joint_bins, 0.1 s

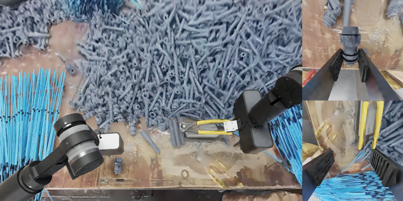R joints -49 77 60 -87 32 116 -59, 527 -240 124, 0 0 -100, 100 2 0, 60. L joints -115 -94 144 -95 -19 111 -63, 481 160 71, 1 -1 -100, 6 -100 2, 26. Camera 348 5 746, 42 1 -91, 0 -100 -1

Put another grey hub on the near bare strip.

128 128 128 128 128 128 128 192 132 132 130 123 129 127 130 0
